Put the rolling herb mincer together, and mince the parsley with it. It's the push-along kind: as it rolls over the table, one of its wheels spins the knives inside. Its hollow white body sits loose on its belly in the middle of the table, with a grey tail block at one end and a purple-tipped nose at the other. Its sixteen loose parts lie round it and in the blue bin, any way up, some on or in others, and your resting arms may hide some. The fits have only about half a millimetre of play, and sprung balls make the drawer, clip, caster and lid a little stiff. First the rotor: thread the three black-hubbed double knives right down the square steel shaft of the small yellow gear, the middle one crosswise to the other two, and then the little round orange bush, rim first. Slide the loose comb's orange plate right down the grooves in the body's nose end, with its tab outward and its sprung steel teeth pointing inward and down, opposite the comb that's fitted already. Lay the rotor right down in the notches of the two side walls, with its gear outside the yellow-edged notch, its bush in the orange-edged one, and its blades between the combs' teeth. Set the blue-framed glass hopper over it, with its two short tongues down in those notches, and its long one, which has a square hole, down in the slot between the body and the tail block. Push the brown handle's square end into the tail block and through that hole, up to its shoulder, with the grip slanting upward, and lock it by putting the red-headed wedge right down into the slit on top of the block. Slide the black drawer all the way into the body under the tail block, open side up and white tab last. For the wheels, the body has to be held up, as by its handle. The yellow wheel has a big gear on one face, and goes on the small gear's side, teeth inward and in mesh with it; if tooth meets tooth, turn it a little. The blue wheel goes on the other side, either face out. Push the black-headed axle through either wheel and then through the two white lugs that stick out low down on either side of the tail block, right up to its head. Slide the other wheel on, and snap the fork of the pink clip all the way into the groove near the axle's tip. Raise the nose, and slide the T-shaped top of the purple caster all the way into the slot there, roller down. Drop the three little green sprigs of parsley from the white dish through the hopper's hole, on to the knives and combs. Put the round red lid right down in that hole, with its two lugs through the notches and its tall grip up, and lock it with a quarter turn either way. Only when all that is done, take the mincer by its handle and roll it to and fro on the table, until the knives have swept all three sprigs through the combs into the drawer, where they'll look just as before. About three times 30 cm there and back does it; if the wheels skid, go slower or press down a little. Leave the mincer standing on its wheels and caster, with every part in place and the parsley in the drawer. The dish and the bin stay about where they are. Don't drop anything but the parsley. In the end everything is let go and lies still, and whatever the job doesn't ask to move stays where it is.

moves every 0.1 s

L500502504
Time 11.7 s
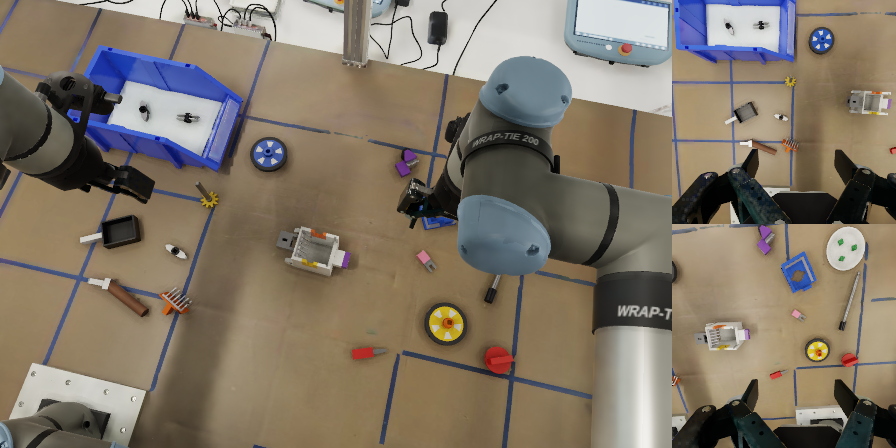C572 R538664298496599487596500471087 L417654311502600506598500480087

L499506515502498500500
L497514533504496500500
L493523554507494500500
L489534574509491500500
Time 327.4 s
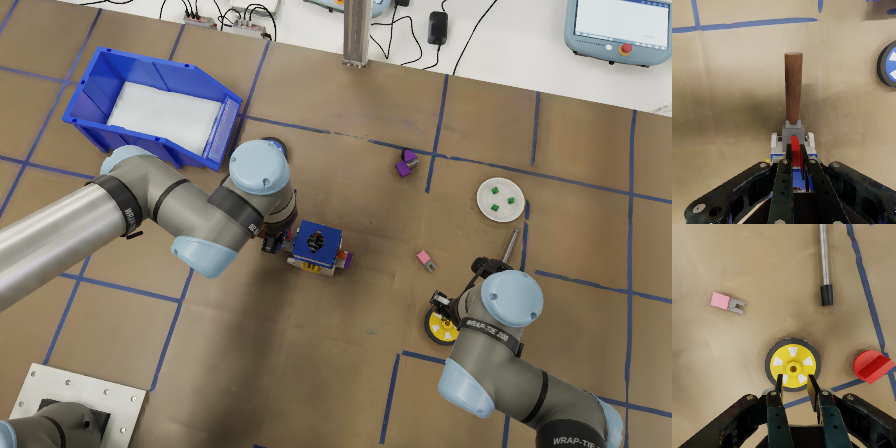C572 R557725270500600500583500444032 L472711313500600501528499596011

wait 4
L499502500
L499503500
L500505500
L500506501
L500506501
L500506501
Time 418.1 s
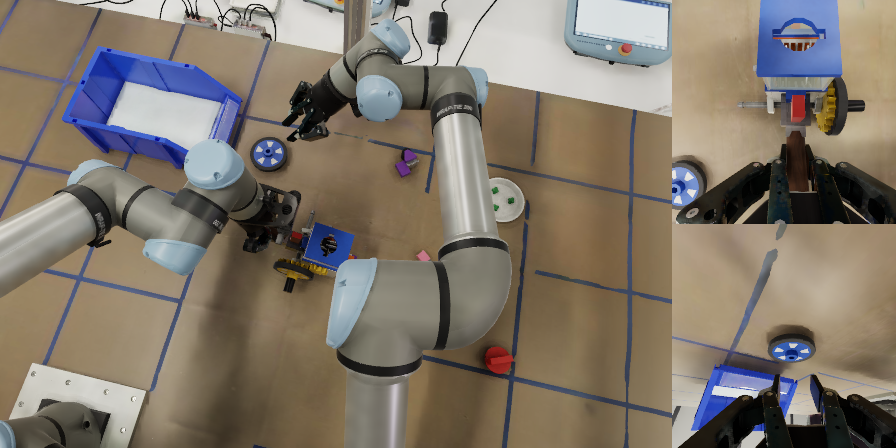C572 R471719375433571480529501404038 L466719315515599496474500404022

R496505499
R497504499
R498503499
R498502500
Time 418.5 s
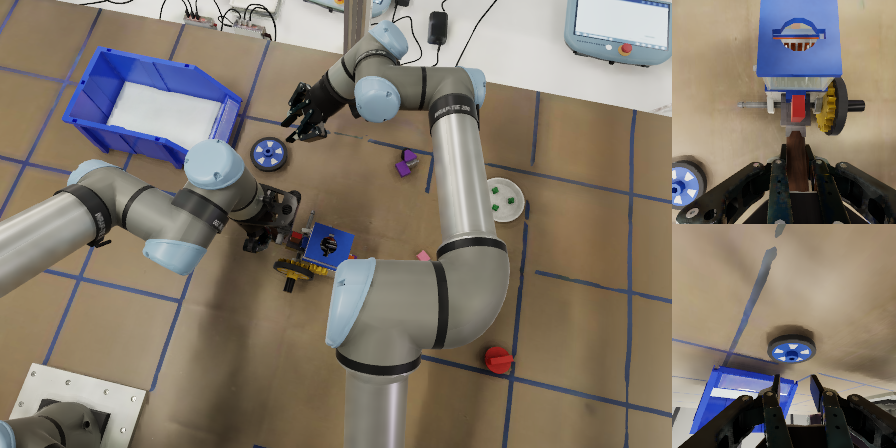C572 R470720374433571479529500404038 L466719315515599496474500404022

hold
hold
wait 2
R499502499
R496504498
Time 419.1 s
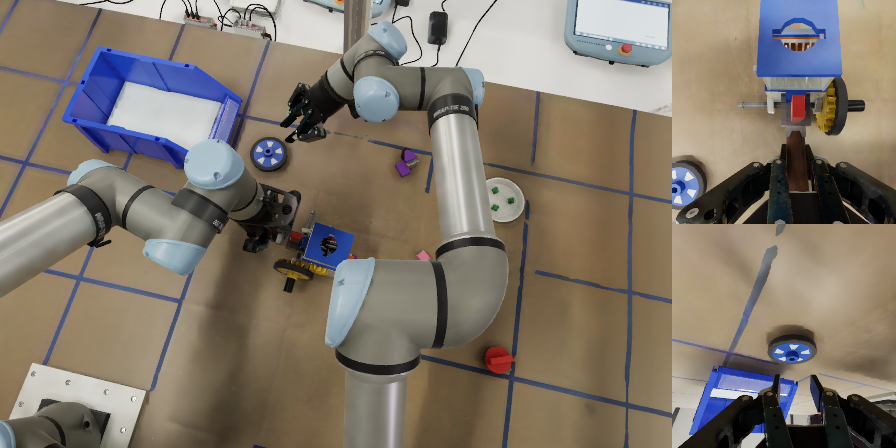C572 R470720375433571479529500404038 L466719315515599496474500404022

R494506498
R493507497
R493507497
R494507497
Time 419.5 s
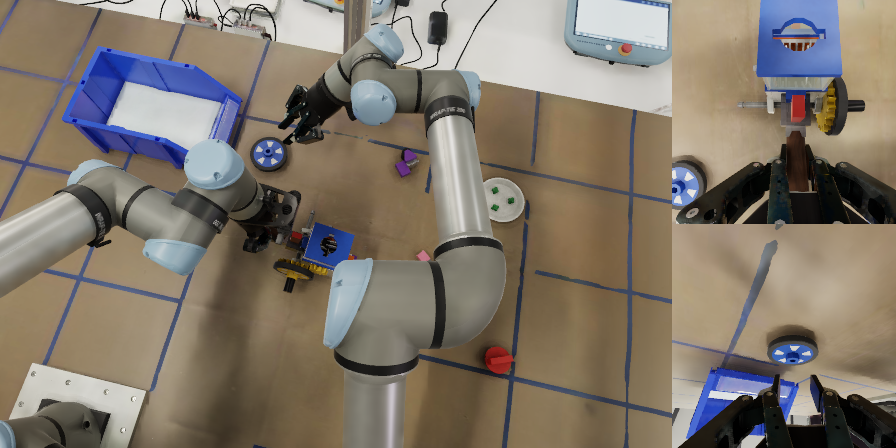C572 R468722374433571479529500404038 L466719315515599496474500404022

R494506497
R495506498
R495505498
R495505498
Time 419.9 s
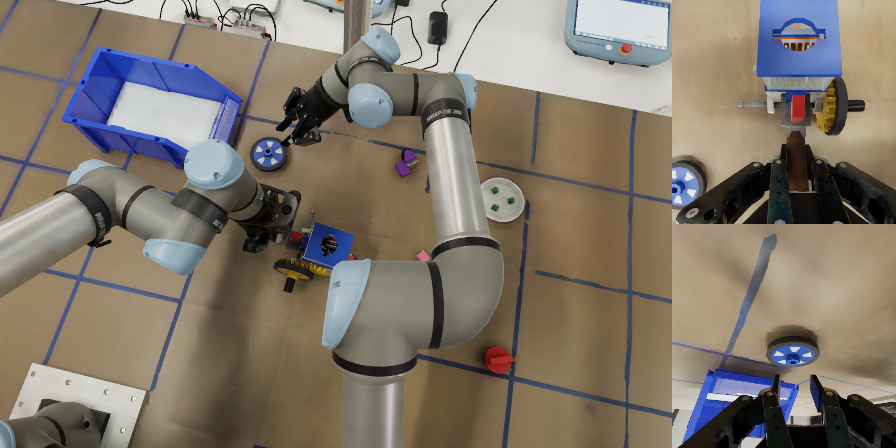C572 R467723374433571479529500404038 L466719315515599496474500404022

R496504498
R496504498
R497504498
R497504498
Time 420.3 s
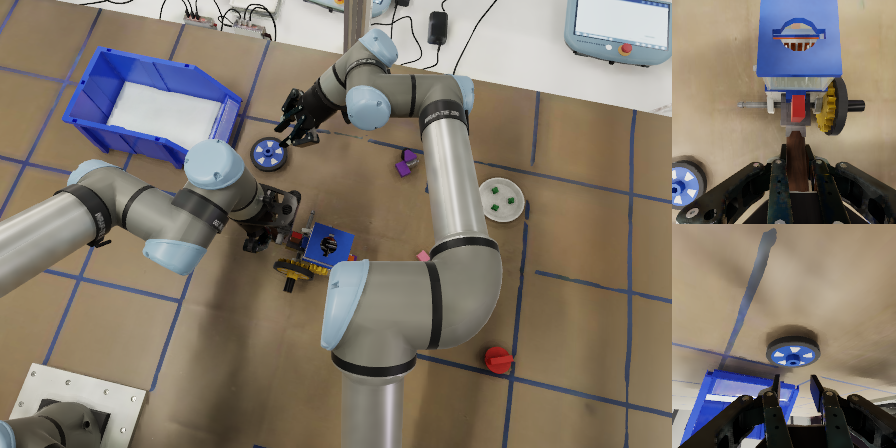C572 R466724373433571479529500404038 L466719314515599496474500404022

R497504498
R497504498
R497504499
R497504499
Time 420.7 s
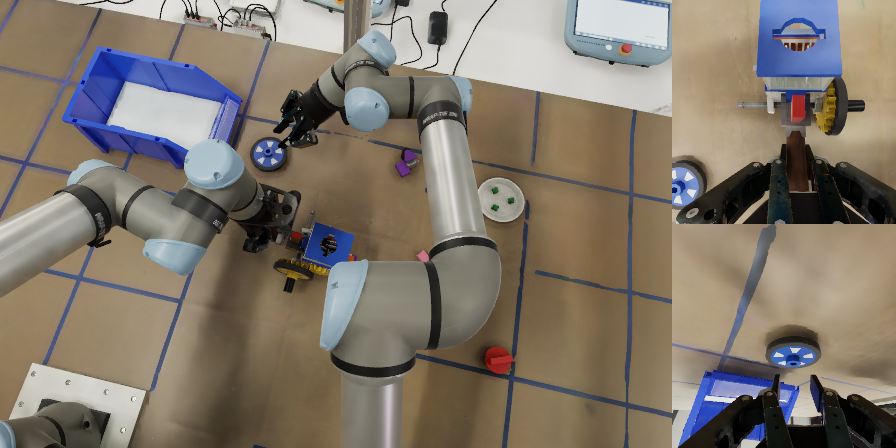C572 R465725373433571479529500404038 L466719314515599496474500404022

R497504499
R498504498
R498504498
R498504498
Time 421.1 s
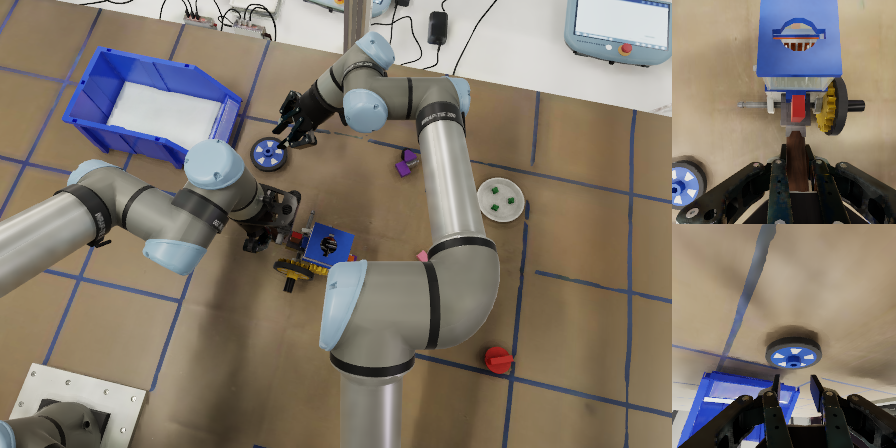C572 R465725373433571479529500404038 L466719314515599496474500404022

R498504498
R498503499
R499502499
R499502499
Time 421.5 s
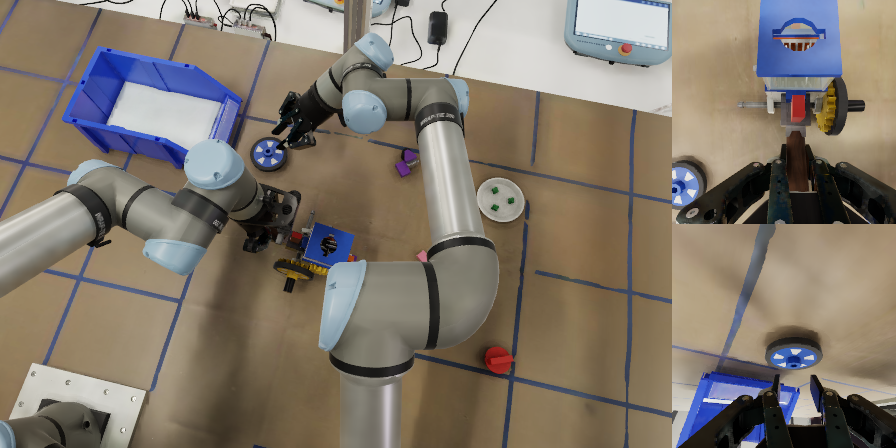C572 R464726373433571479529500404038 L466719315515599496474500404022

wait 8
R498502500
R495505499
R493507498
R491509497
R489512496
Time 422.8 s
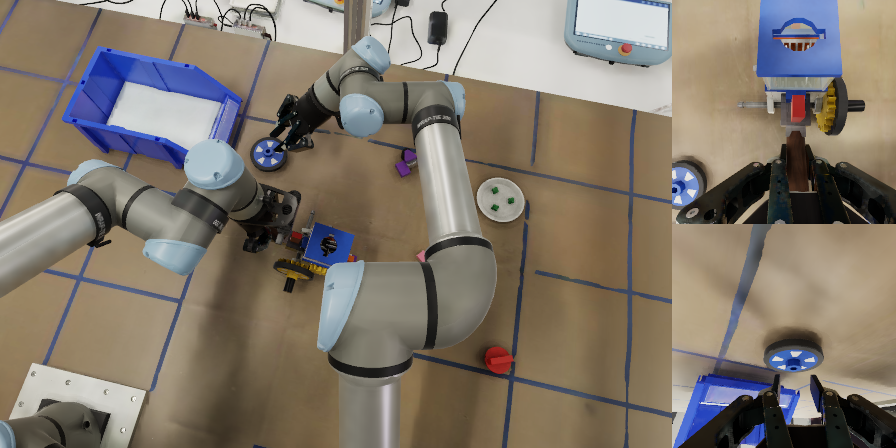C572 R463728372433571479529500404038 L466719315515599496474500404022

R487514496
R489512497
R488513496
R487514496
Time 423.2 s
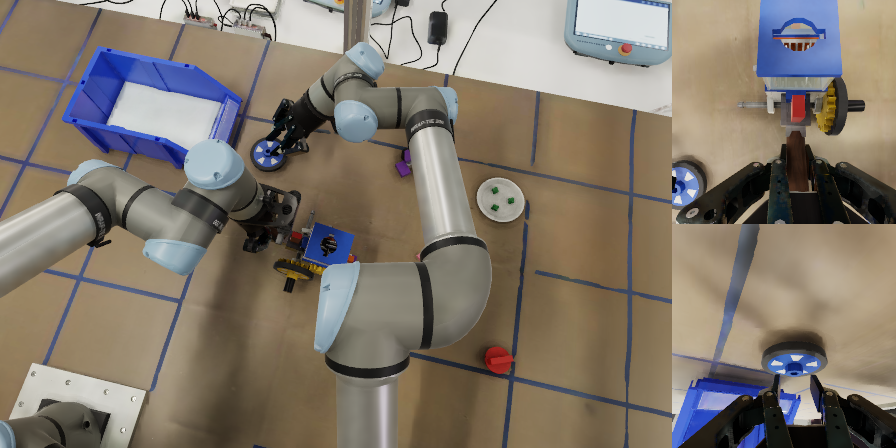C572 R460731371433571479529500404038 L466719315515599496474500404022

R489511497
R491509497
R493507498
R495505499
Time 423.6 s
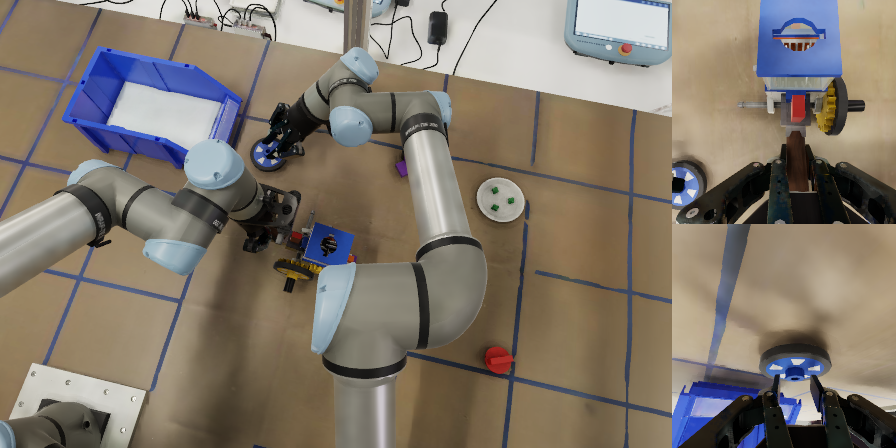C572 R457733371433571479529500404038 L466719315515599496474500404022

R496505499
R497503499500500500461
R498502499500500500461
R499501500500500500461
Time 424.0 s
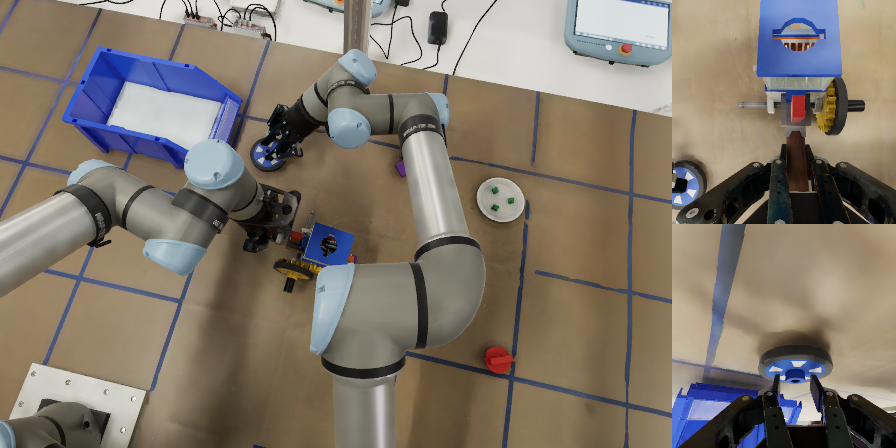C572 R457734370433571479529500404031 L466719314515599496474500404022

hold
R500500500500500500476
R500500500500500500476
R500500500500500500476
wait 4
R500498500
R500495500
R500489500
R500483500
R500478501
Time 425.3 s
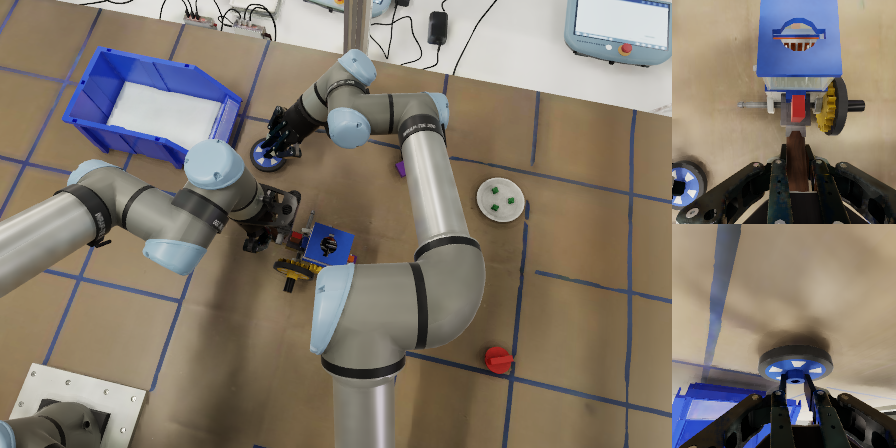C572 R456733370433571479529499404023 L466719314515599496474500404022

R500474501
R500473501
R500472501
R500472501
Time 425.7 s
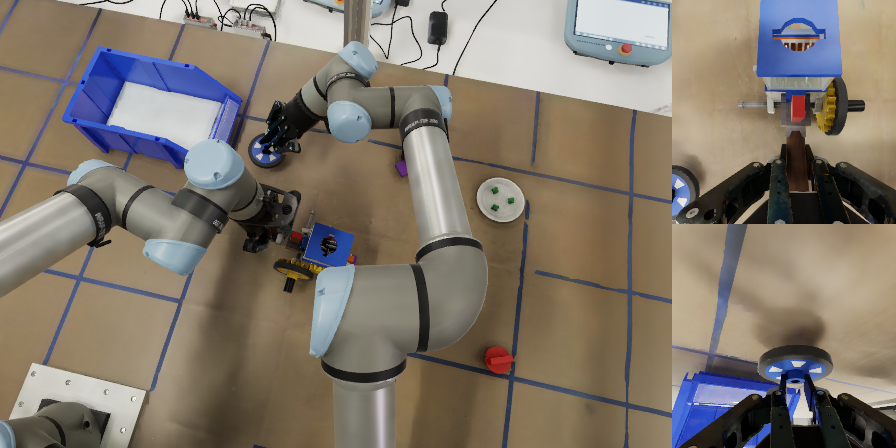C572 R456728370433571479529499404023 L466719315515599496474500404022

R500473501
R500478501
R500484501
R500489501
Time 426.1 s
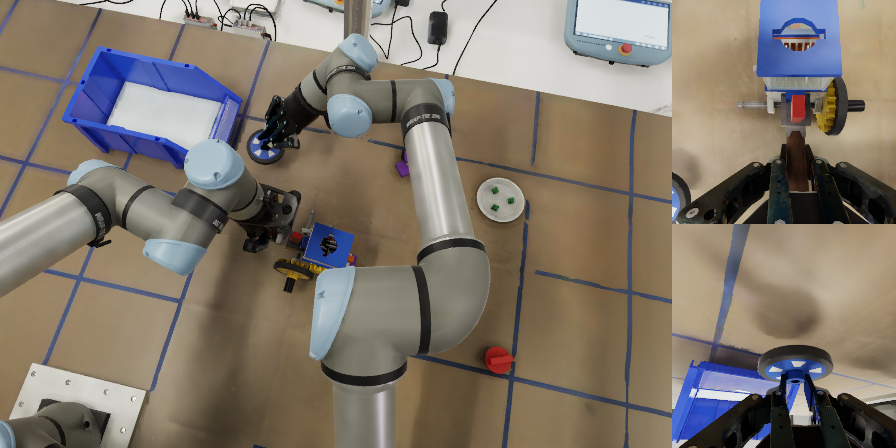C572 R456724370433571479529499404023 L466719315515599496474500404022

R500492501
R500494501
R500495501
R500497500
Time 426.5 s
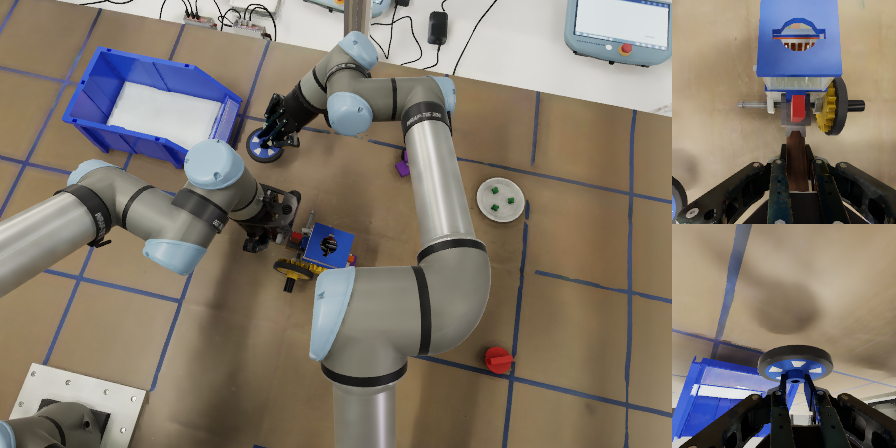C572 R456722370433571479529500404023 L466719315515599496474500404022

hold
hold
hold
R500502500
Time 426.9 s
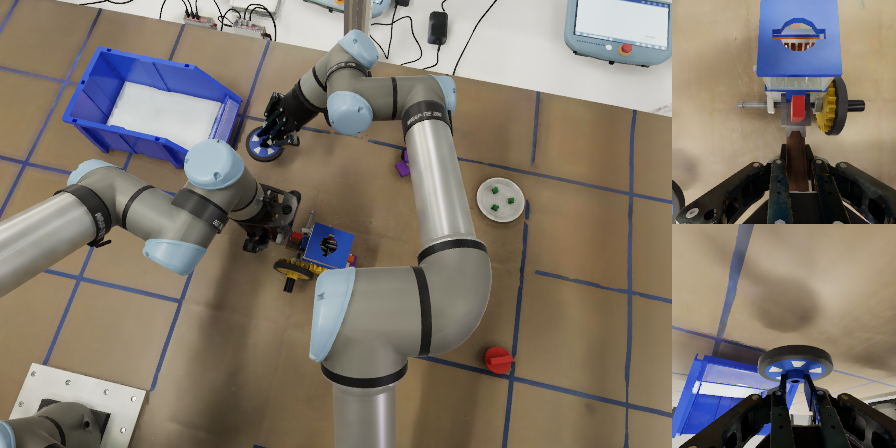C572 R456721370433571479529500404023 L466719315515599496474500404022

R500502500
R500502500
R500502500
hold
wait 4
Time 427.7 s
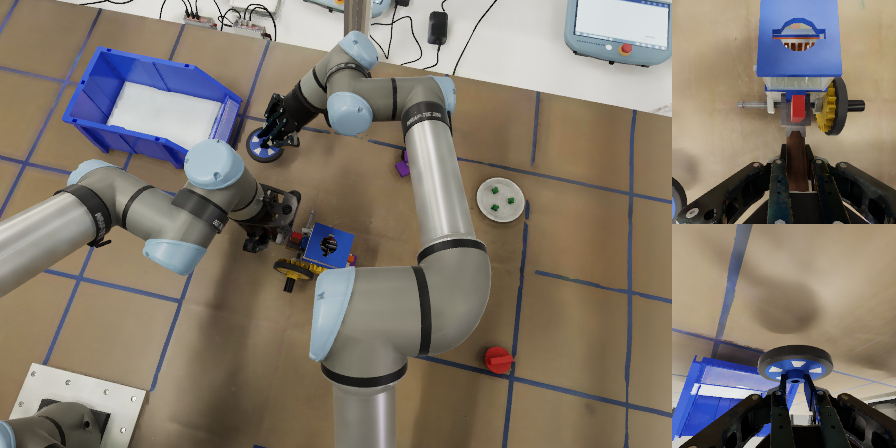C572 R456722370433571479529500404023 L466719315515599496474500404022

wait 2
R502500499498501500490
R505501496493505498490
R510504492486510495490
R517506487477516492490
R524508483470522488490
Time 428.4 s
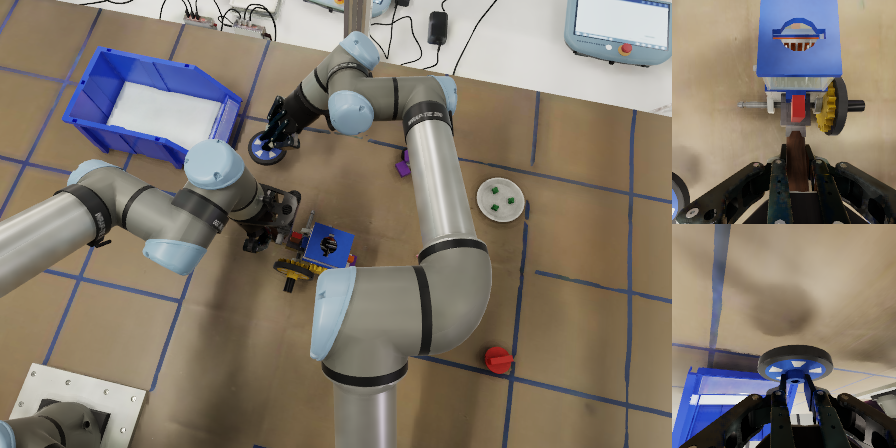C572 R458723368433571477522489403023 L466719315515599496474500404022

R528509478463526485490
R531509475459529482490
R532507473458530481490
R531506473458530480490
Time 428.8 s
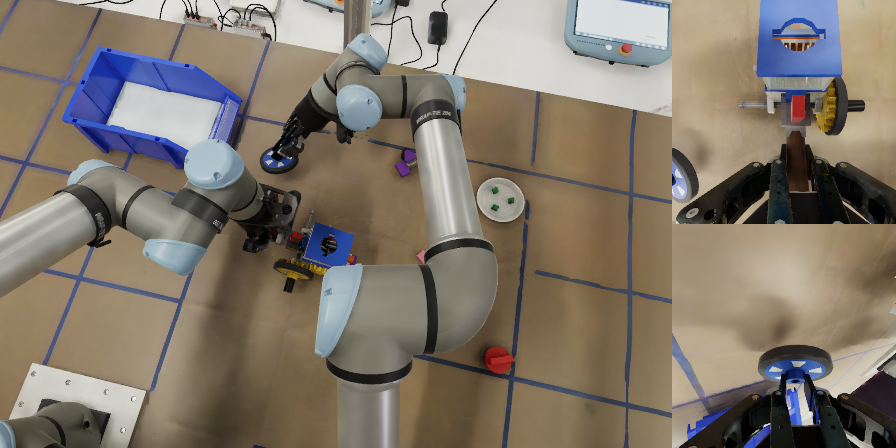C572 R465725363437571468497457410023 L466719315515599496474500404022

R529505474462527481490
R525503477467523483490
R520502482475517487490
R513501488484511491490
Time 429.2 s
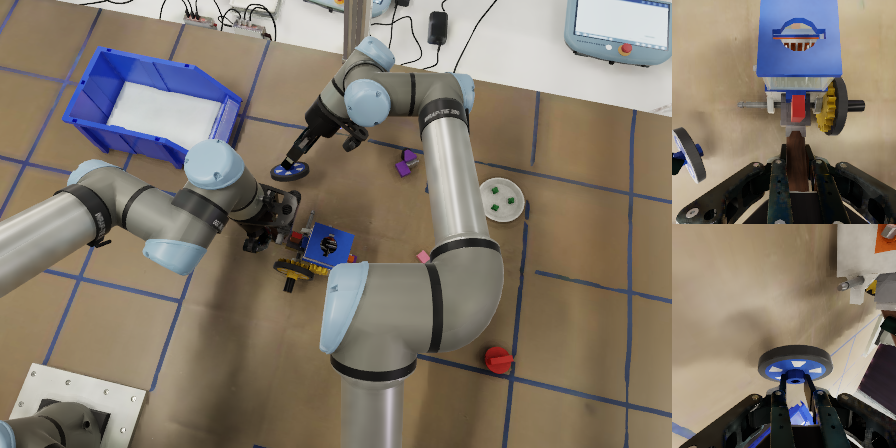C572 R471726357440570461473436428023 L466719314515599496474500404022

R509501493491507495490
R505501497495504497490
R503500499498502499490
R502500499
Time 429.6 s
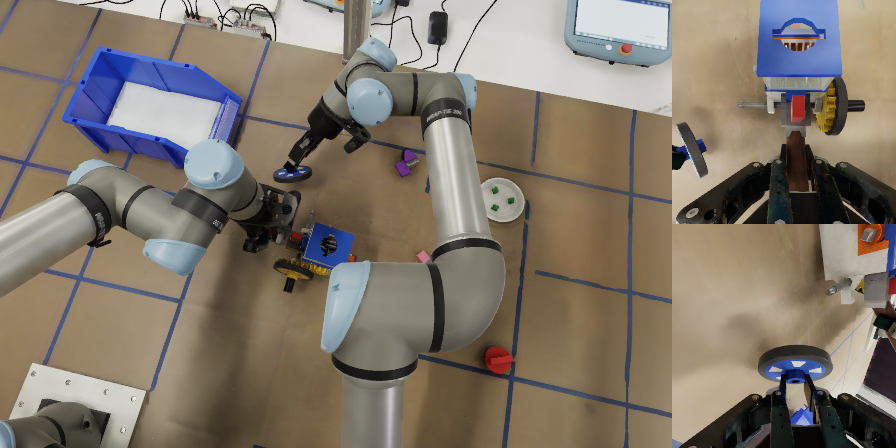C572 R472726356441569459468433433023 L466719314515599496474500404022

R502500500
hold
hold
hold
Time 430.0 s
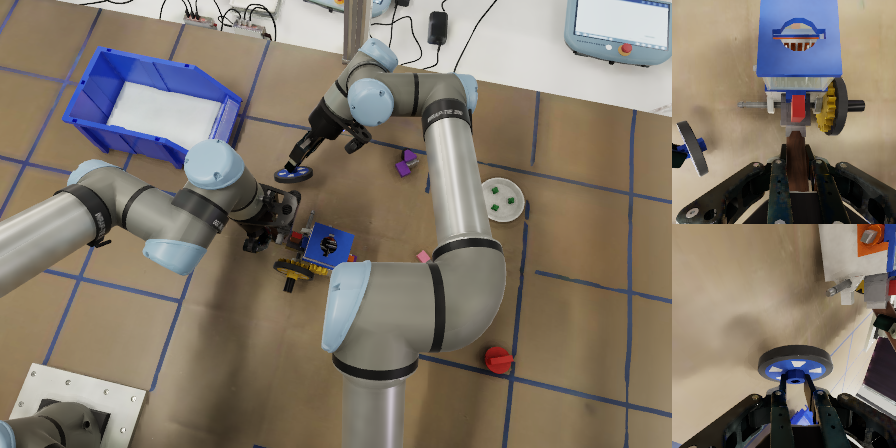C572 R472726356441569459467433434023 L466719314515599496474500404022

R501499499498501499490
R505500497494505497490
R510501493487511495490
R517502489479517491490
R523502485471523488490
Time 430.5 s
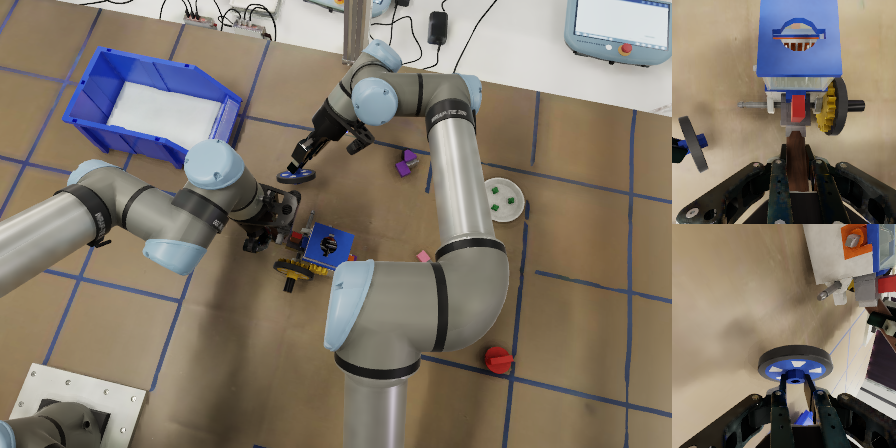C572 R475726355440568457460428443023 L466719314515599496474500404022

R527502481464527485490
R530502479459529483490
R531502477457530481490
R530501478457529481490
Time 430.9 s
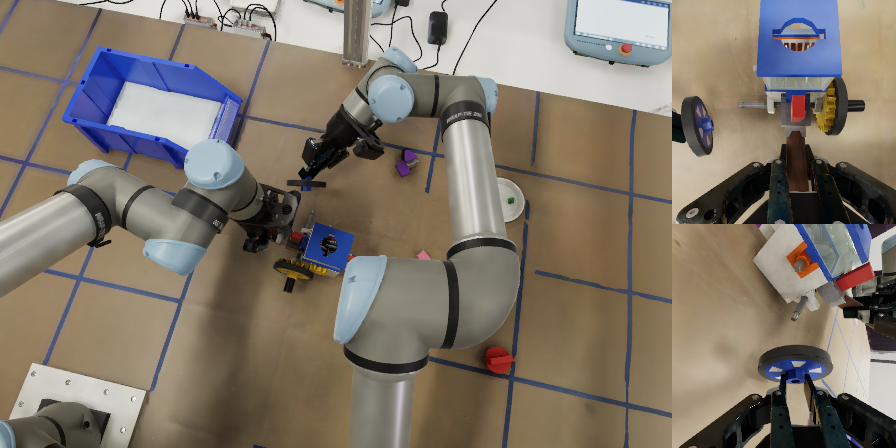C572 R482726350438561451440423479023 L466719314515599496474500404022

R528500480460526482490
R523500483466522484490
R517500487474516488490
R511501492483511492490
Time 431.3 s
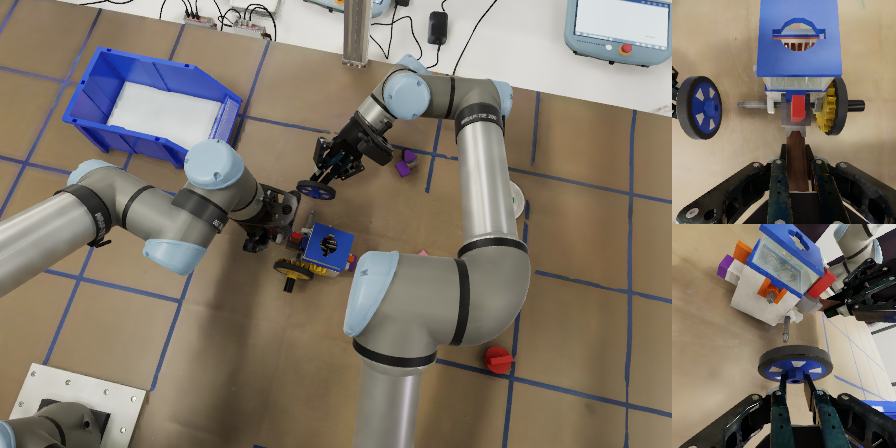C572 R488726345436555446429431514023 L466719314515599496474500404022

R506501495490506496490
R503501498495503498490
R501502499
R500502499
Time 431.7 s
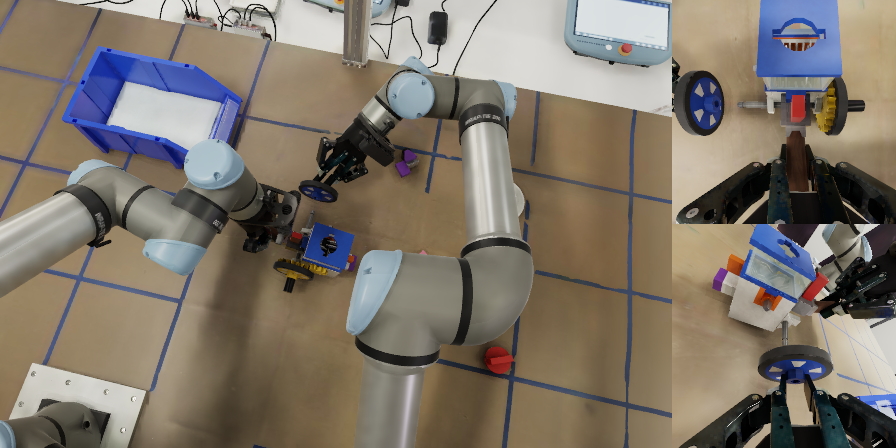C572 R489725345435553445428434521023 L466719314515599496474500404022

R500502500
R500502500
hold
hold
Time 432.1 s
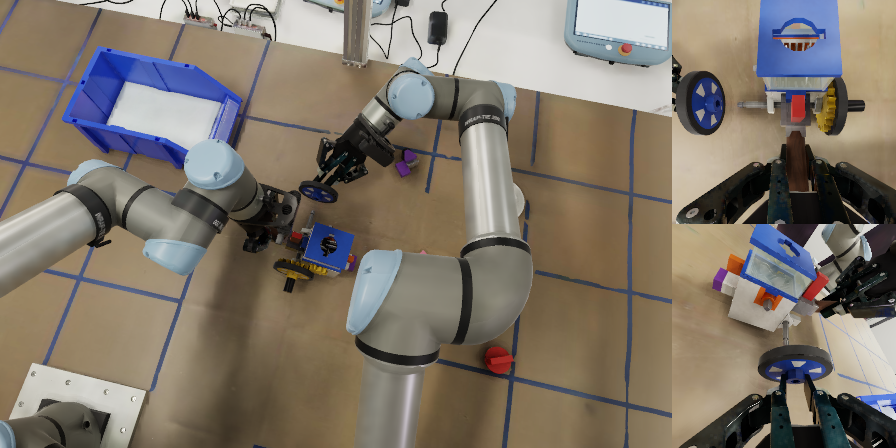C572 R489726344435553445428434521023 L466719314515599496474500404022

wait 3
R499503498
R498506495
R498507494
R498507493
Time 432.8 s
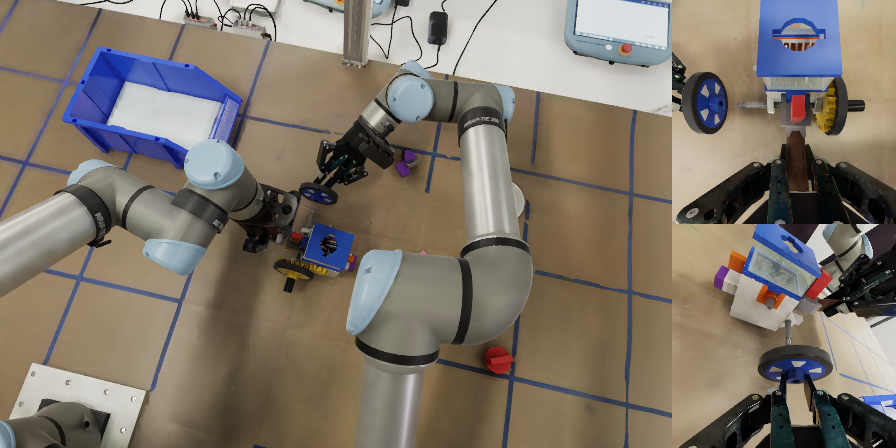C572 R489728344435553445428434521023 L466719314515599496474500404022

R497506493
R497507493
R497505494
R497503494
